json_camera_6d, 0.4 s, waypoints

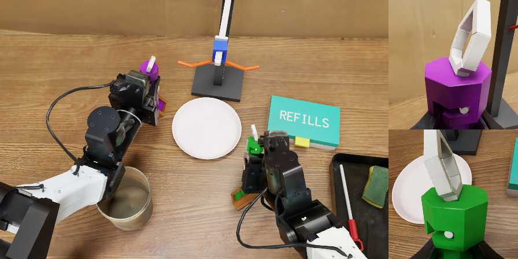R 130 64 802, -23 -40 89, 97 0 25, 25. L -95 -109 780, 36 -82 44, 93 34 -14, 25. Camera 867, 1 -46 -89
{"right": {"position": [0.130, 0.064, 0.802], "rotation": [0.105, -0.915, -0.391, 0.967, 0.003, 0.253], "gripper": 0.025}, "left": {"position": [-0.095, -0.109, 0.780], "rotation": [0.033, -0.461, -0.887, 0.932, 0.335, -0.139], "gripper": 0.025}}

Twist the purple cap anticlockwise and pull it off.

{"right": {"position": [0.051, 0.146, 0.803], "rotation": [0.242, -0.949, 0.202, 0.928, 0.287, 0.239], "gripper": 0.000}, "left": {"position": [-0.095, -0.109, 0.780], "rotation": [0.032, -0.462, -0.886, 0.932, 0.334, -0.140], "gripper": 0.000}}
